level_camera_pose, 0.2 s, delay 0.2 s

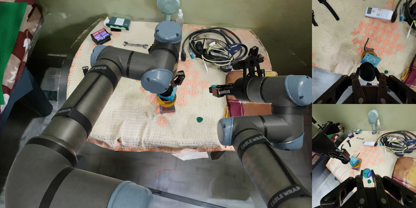R 214 746 438, -48 75 45, 86 31 41, 31. L 33 801 465, 0 100 0, 98 0 21, 54. Camera 948, 0 89 45, 100 0 0
R554687360452575545586531541031 L508700366500600500598500521054

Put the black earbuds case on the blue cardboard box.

R553687360452575545586531541000 L511701372500600500600500507014
